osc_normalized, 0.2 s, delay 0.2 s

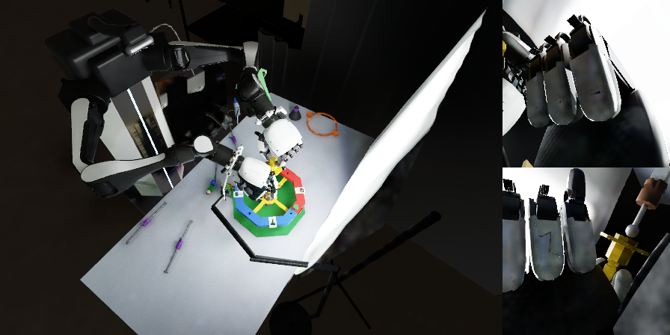R 533 28 231, 3 38 -92, -93 -34 -17, 90, tips 35 125 70, 36 9 77, 23 74 8, 39 72 -5, 53 72 -17. L 524 112 314, 0 -51 -86, 100 1 0, 14, tips 31 -93 69, 31 -52 72, 20 -74 9, 32 -73 -5, 47 -73 -20. Camera 792 -290 1024, -36 40 -84, 74 67 0

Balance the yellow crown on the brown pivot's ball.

[0.000, 0.000, 0.000, 0.000, 0.000, 0.000, -1.00, 0.000, 0.000, 0.000, 0.000, 0.000, 0.000, 0.000, 0.000, 0.000, 0.000, 0.000, 0.000, 0.000, 0.000, 0.000, -0.001, -0.002, -0.033, 0.000, 0.000, 0.000, 1.00, 0.000, 0.000, 0.000, 0.000, 0.000, 0.000, 0.000, 0.000, 0.000, 0.000, 0.000, 0.000, 0.000, 0.000, 0.000]
